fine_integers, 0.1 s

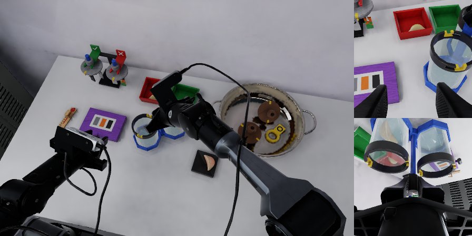R 368 115 159, 40 52 -76, -79 62 1, 16. L 241 244 199, 82 -18 -55, -22 -98 -1, 39. Camera 22 -10 796, 47 10 -88, 20 -98 0
36792,11456,15933,-10801,22301,4115,1607,24147,24422,19896,26582,-3028,14430,3912

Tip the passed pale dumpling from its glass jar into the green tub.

36721,11756,15837,-10868,22347,4149,0,24143,24423,19916,26580,-3035,14440,4004
